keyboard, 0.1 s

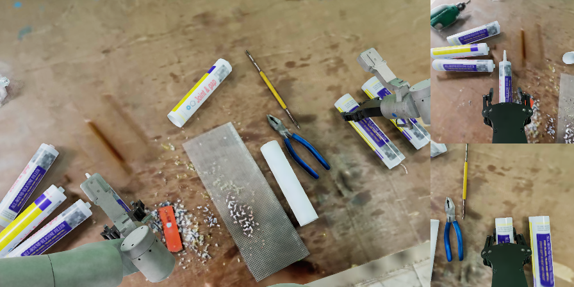R 361 1015 484, -32 88 35, 83 8 56, 45. L -212 966 194, -39 82 42, 73 0 68, 70. Camera 1048, 0 93 36, 100 0 0

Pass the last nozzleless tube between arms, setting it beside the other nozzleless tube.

R> d1 x11
